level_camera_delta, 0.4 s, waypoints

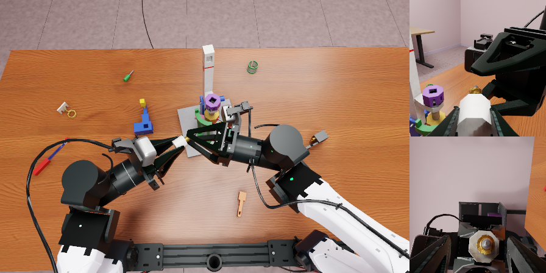R -23 477 189, -97 -1 23, -1 100 1, 43. L -58 481 174, 83 3 56, 56 -4 -83, 23. Camera 795, 1 93 38, 100 -1 0

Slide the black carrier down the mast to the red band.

R547509510491512498500 L502498495503504500477
